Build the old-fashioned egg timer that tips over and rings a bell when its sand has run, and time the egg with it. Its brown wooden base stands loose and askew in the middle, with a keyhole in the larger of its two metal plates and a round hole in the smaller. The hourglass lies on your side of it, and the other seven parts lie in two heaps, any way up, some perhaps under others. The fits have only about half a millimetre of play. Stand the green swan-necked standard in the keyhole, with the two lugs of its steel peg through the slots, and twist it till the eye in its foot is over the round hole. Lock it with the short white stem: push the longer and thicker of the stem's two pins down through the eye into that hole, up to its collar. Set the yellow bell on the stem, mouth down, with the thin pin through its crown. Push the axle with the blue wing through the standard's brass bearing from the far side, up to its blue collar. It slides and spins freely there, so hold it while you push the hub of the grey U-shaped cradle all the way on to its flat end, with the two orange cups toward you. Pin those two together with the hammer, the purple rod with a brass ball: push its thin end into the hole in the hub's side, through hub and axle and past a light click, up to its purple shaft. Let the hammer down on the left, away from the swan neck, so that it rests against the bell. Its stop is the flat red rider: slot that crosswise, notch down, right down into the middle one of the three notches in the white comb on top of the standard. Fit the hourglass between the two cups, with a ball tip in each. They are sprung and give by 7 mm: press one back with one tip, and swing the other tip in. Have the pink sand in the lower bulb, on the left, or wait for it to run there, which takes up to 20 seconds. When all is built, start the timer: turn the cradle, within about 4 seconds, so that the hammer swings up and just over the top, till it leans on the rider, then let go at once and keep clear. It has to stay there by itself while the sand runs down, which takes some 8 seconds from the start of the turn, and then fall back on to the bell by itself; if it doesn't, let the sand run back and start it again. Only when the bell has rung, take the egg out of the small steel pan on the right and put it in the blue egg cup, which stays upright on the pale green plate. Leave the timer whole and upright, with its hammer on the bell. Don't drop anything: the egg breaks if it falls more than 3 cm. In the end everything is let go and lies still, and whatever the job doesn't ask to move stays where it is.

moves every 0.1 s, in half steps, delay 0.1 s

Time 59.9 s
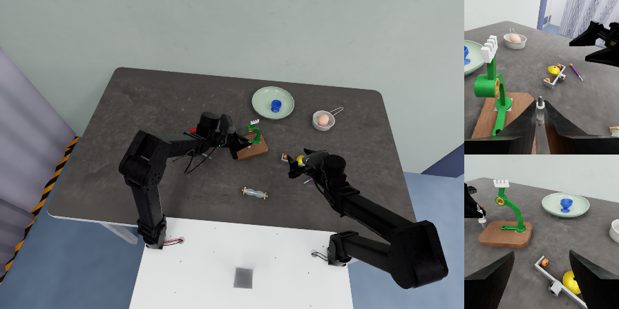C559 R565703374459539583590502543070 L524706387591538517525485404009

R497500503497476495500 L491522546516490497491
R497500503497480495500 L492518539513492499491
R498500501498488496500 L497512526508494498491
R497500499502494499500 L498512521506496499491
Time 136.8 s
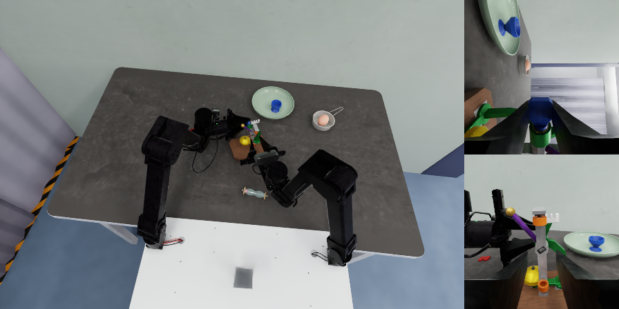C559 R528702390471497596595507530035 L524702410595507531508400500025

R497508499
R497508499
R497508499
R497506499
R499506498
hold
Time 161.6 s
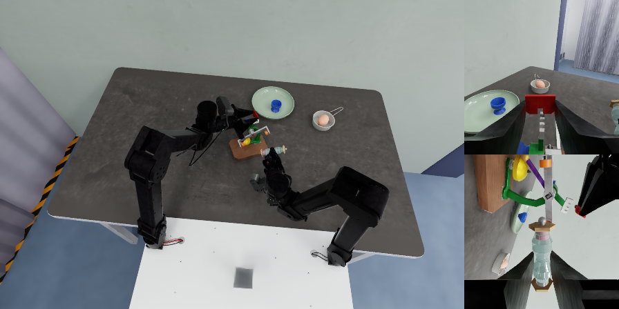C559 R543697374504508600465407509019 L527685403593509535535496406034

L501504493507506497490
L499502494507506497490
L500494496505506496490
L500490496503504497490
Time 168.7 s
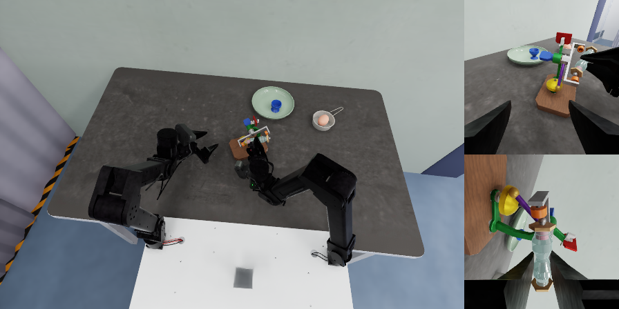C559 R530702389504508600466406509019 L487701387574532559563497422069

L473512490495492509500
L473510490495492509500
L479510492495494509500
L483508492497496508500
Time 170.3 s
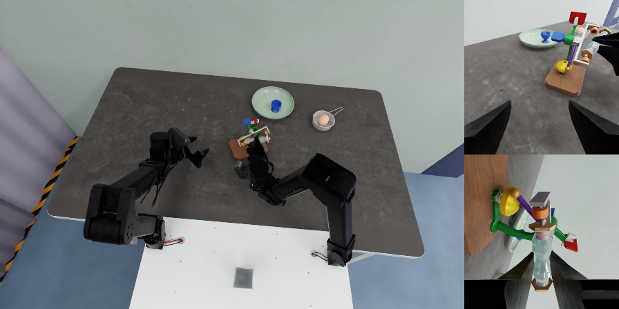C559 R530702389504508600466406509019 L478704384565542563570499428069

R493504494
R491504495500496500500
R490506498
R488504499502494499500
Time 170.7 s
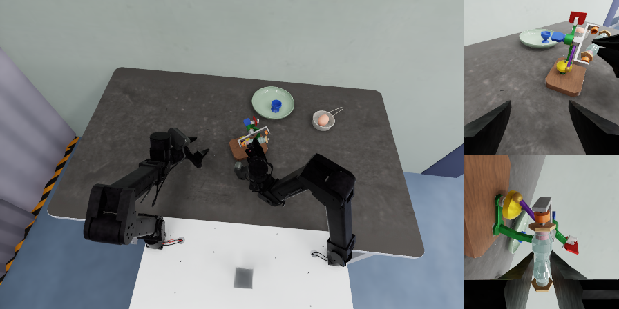C559 R529703388502509600467406509019 L478704384565542563570499428069

R487502500502494499500
R485502500501488497500
R485502500500484496500
R484504503500476496500
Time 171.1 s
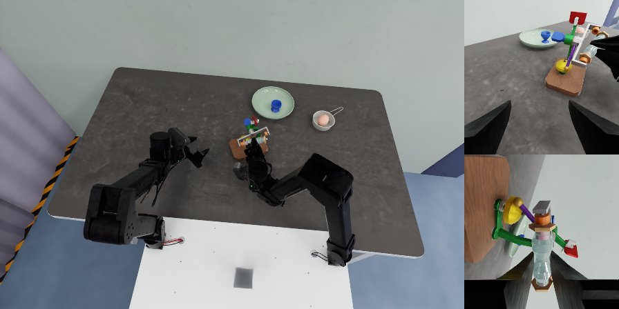C559 R527704389499508600467406507019 L478704384565542563570499428069

R489502505499472494500
R492500506501470493500
R489502505501470493500
R489502501500480496500
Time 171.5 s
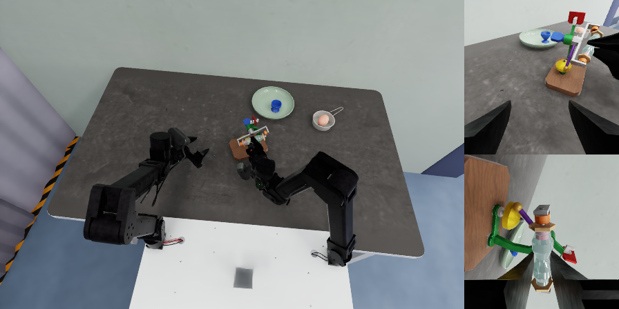C559 R526704391484508598465406502019 L478704384565542563570499428069

R492502497500490496500
R496502495
R496502495
R496502495
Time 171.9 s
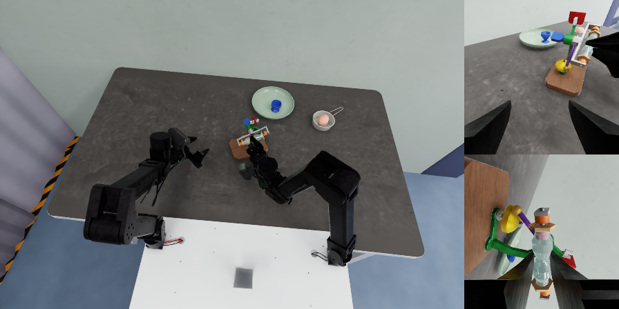C559 R526704391479508597464407500019 L478704384565542563570499428069

R496502495
R497502497
R497502497
R498502496
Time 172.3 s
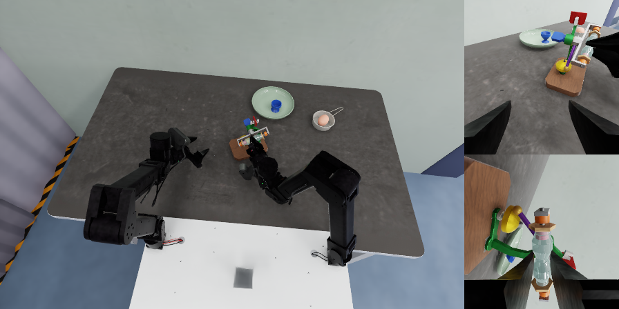C559 R526704391478508597463407500019 L478704384565542563570499428069

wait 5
R500500500
R503498501
R505498502
R505496502
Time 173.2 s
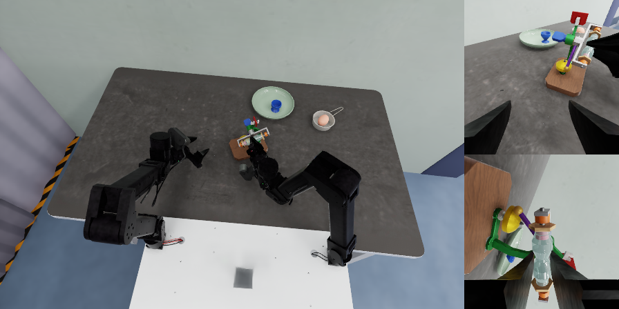C559 R526704391478508597463407500019 L478704384565542563570499428069

R508496503
R505496502
hold
R501500502499500498518
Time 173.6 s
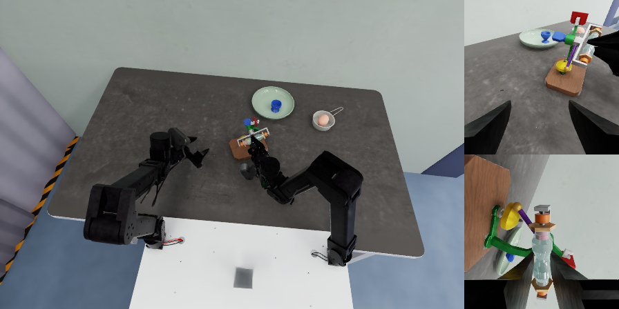C559 R527703391477508597463407499019 L478704384565542563570499428069

R501500502500500500518
R503500501500500500511
R505500502
R505500502
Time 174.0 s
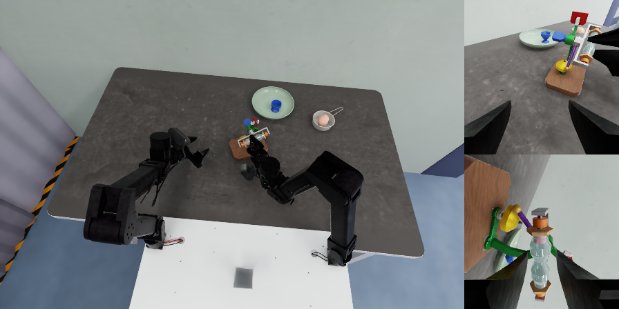C559 R526703391476509597462407499036 L478704384565542563570499428069

R505500502
R505500502
R503496507511492504500
R502494510519480507500
R498494505515482504500
R494492501508490503500
R492496497
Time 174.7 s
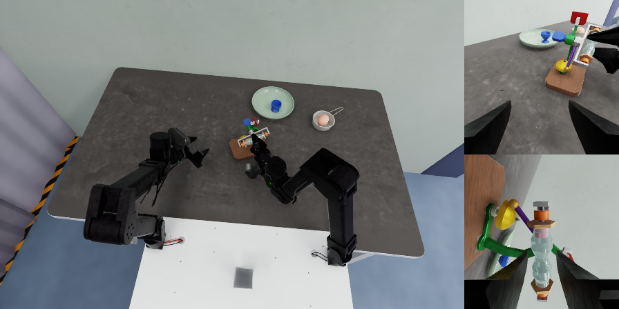C559 R527702392469500595466407489036 L478704384565542563570499428069

R495502498
R496502500
R496502500
hold
hold
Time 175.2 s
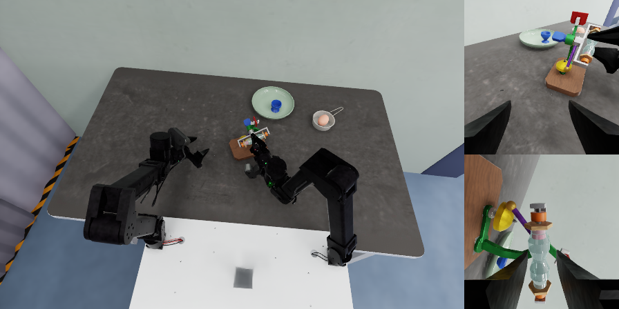C559 R527702392468500595466407488036 L478704384565542563570499428069

hold
R500500500500500500477
R500500500500500500477
R500500500500500500487
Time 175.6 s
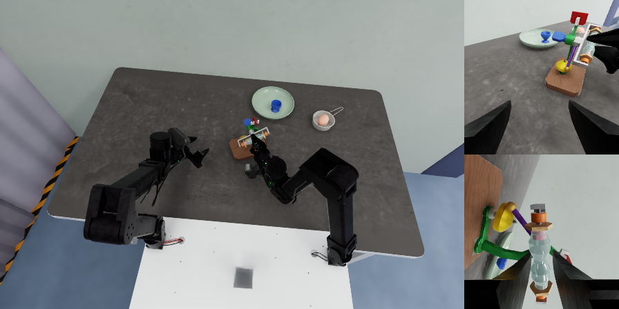C559 R527702392468500595466407488024 L478704384565542563570499428069

R500500500500500500491
R500500500500500500491
R500500500500500500491
R500500500489500529490
R500500500479500560490
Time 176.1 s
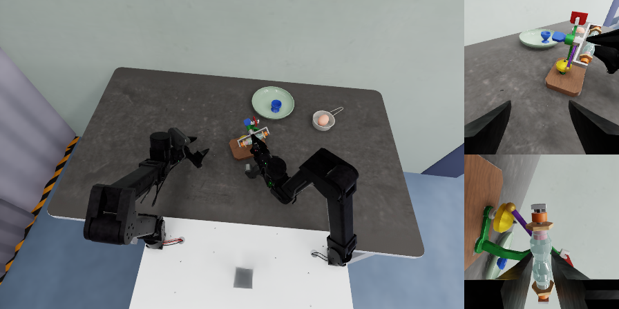C559 R527703392468500595468406489022 L478704384565542563570499428069

R500498500470498593490
R497496499465498611490
R497496499462498619490
R500496500461498621490
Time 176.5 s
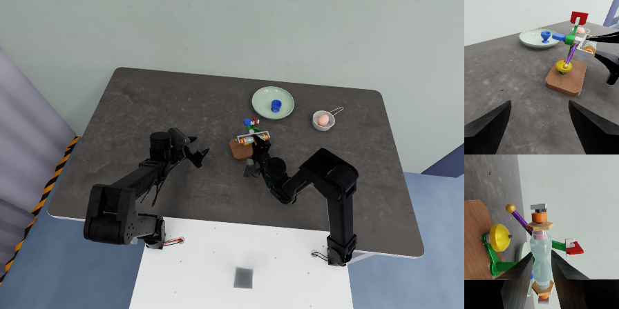C559 R527703392468501595522403508022 L478704384565542563570499428069

R500496500460498624490
R500496500460498624490
R501496502460498622490
R503496501460498622490
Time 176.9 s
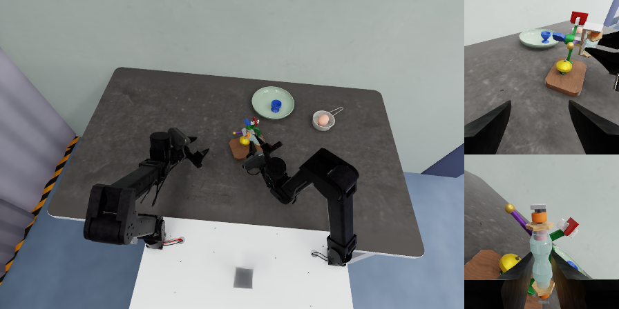C559 R526703392468500595581448528022 L478704384565542563570499428069

R503498501460500622490
R502498499461500621490
R502498499466500608490
R502498499469498596490
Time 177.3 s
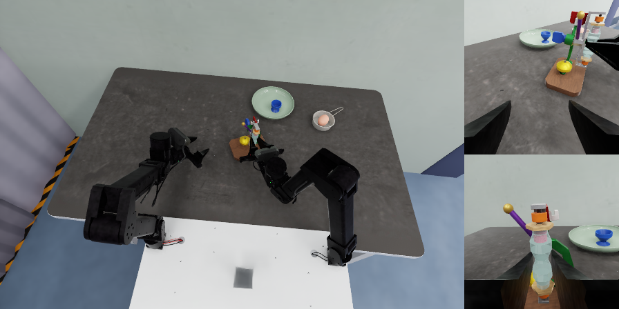C559 R526703392468500595592524531022 L478704384565542563570499428069

R502498499477498570490
R502498499484500551490
R502498499491500528490
R502498499496500511490
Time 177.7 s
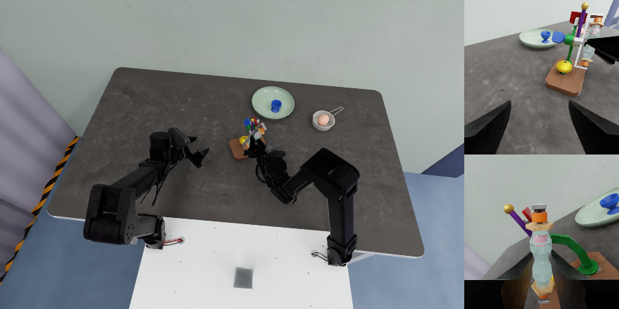C559 R526703392468500595574563525022 L478704384565542563570499428069

R502498499499500503519
R502498499500500500519
R502498499500500500513
hold
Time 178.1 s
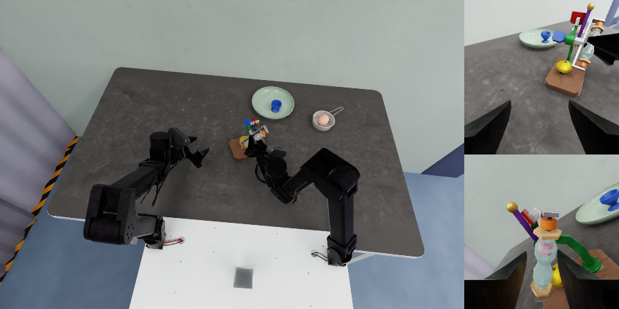C559 R526702392468500595572566524039 L478704384565542563570499428069

hold
hold
hold
R507502481500500500506
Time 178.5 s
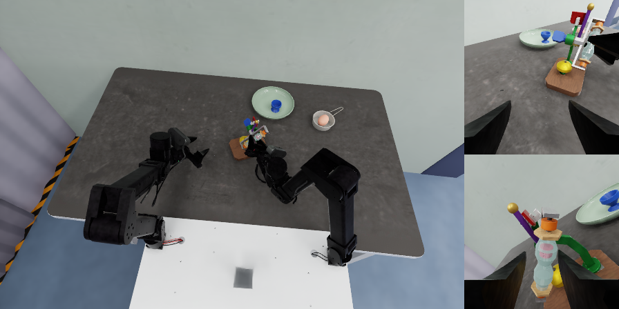C559 R526702392468500595572566524040 L478704384565542563570499428069

R511502466500500500506
R509498472
R510496478503502501505
R510498478502502499505
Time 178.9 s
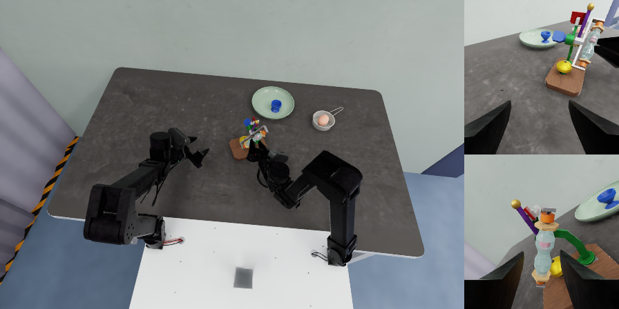C559 R528703387467501594571566525046 L478704384565542563570499428069

R510496478
R508496483
R507498486
R507498486
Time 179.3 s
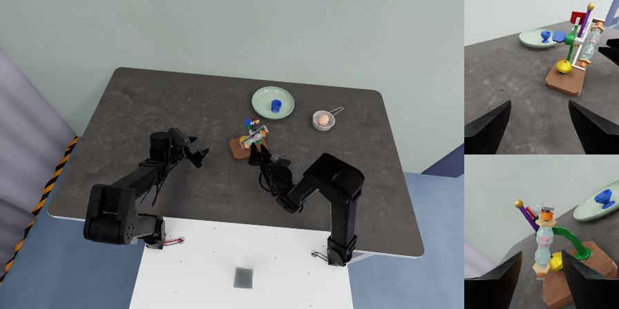C559 R529703383467500594572565525050 L478704384565542563570499428069

R507496486
R507498486
R505498491
R503498497
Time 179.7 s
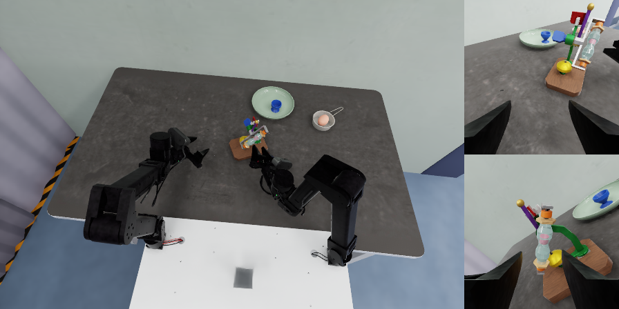C559 R530703380467500594572565525050 L478704384565542563570499428069

hold
hold
hold
hold
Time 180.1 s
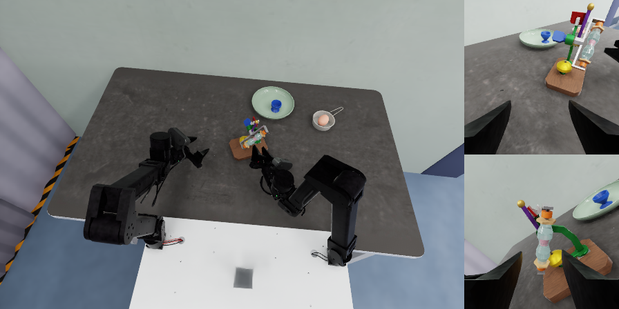C559 R530702380467500595572565525050 L478704384565542563570499428069

hold
hold
hold
hold
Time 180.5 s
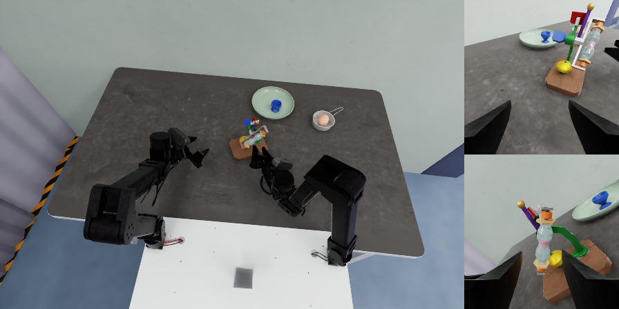C559 R530702380468500595572565525050 L478704384565542563570499428069

R513502500500502485515
R525504502499504470515
R521506503499504474509
R518510505499502474500
